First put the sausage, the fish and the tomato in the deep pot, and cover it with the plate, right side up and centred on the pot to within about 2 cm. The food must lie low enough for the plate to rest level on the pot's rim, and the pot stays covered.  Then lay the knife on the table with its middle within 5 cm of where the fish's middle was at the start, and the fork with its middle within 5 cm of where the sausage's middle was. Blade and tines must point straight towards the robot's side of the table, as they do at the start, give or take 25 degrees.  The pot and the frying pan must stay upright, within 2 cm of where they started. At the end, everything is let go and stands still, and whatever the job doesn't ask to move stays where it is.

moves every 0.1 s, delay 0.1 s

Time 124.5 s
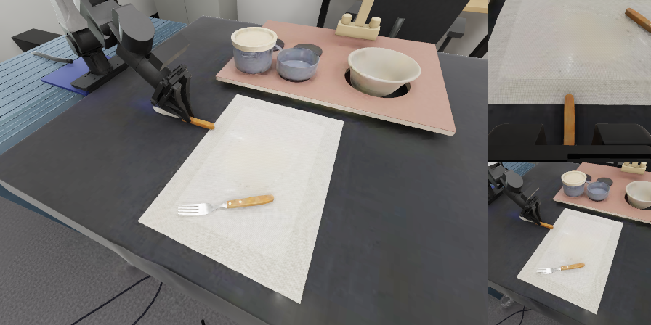C553 R460591353570566473462502407012

R502498499
R502498500
R502498500
R502498500
R502498500
R502498500
R502498500
R502498499
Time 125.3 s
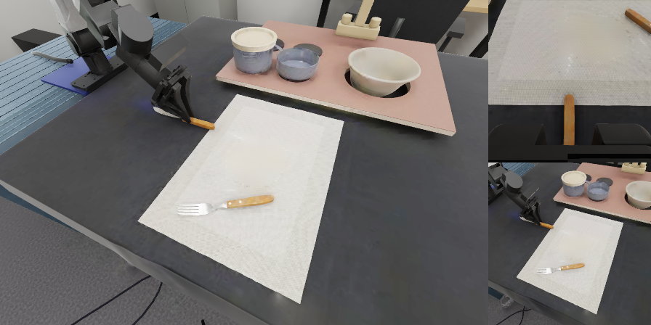C553 R461591353570566474463502407012

R501498499
R501498499
R501498499499500500525
R501498499499500500525
R501498499499500500523
R501498499
R501498499
R501498499
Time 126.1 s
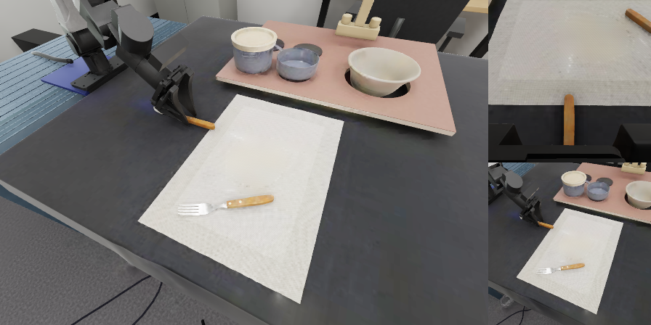C553 R461591353570566474463502407036

R501499499
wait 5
R500488499
R500477499
R503469492500499499510
R505464487500498498510
R508473478500496497507
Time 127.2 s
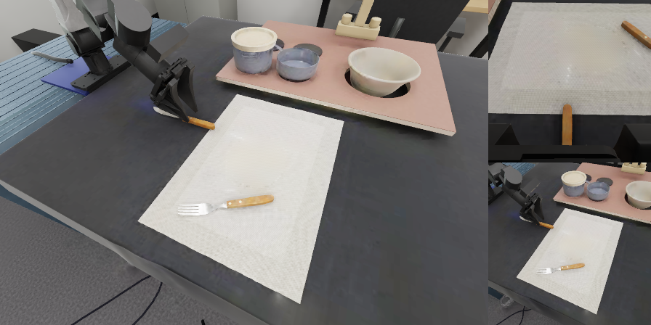C553 R464583350572563472463500407047

R507486474502494498500
R508499473503492499500
R510510475504490500500
R510513478505489500500
R512510478505489499500
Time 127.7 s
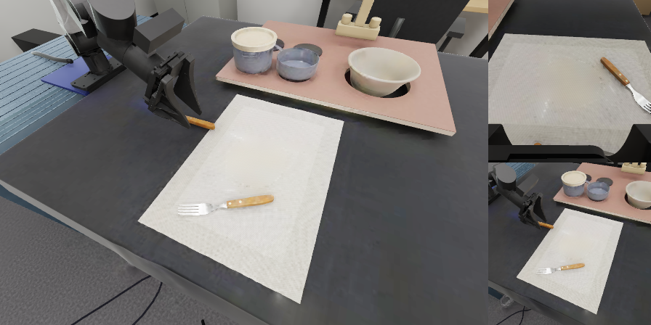C553 R470577334577558473468499405046

R514505476504489497500
R514503475503489496500
R514505475503489497500
R513507476504489497500
R513508476504489498500
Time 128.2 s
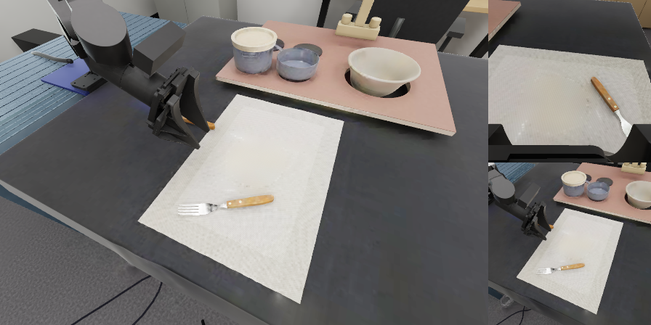C553 R477575318583552480477499403046

R513509477505490498500
R512509478505490498500
R511510481505490498500
R506512489506492499500
R504513494506493500500
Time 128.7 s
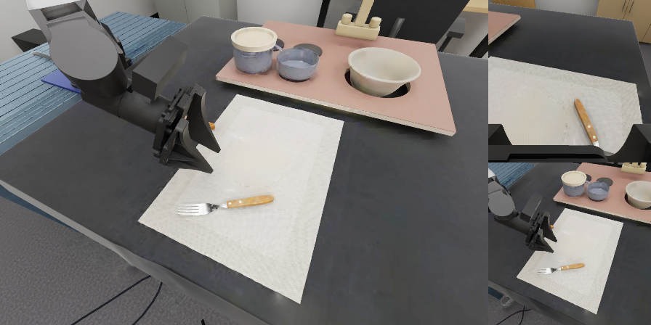C553 R484574304587546486486497401046

R503514497507493501500
R503513497506494500500
R502513497506495500500
R499514500506496501500
R498514502506496502500
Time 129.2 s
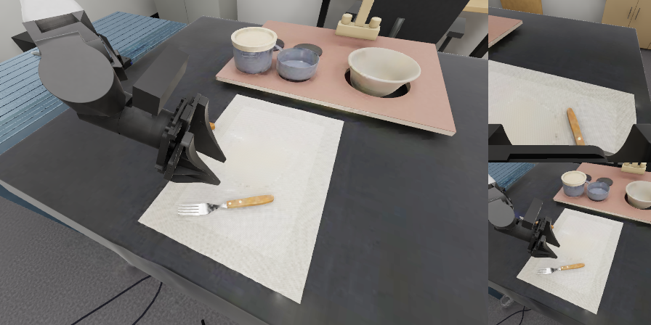C553 R487574299589544490490498400046

R498514503506496502500
R499514502506496501500
R499514500506497501500
R498514499506497501500
R497515502506498502500
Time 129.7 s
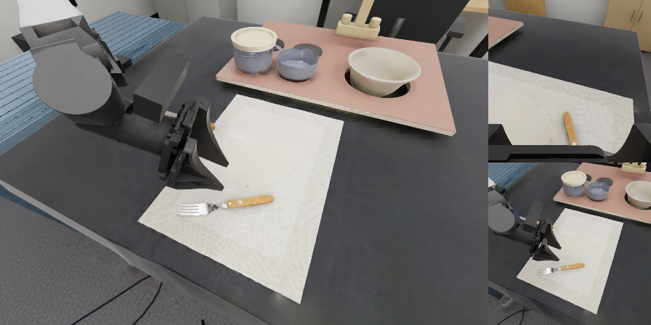C553 R488573296590544492493497400046

R496514505506498502500
R496515507506498502500
R496514507506498502500
R497513507506498501500
R497513507506498501500
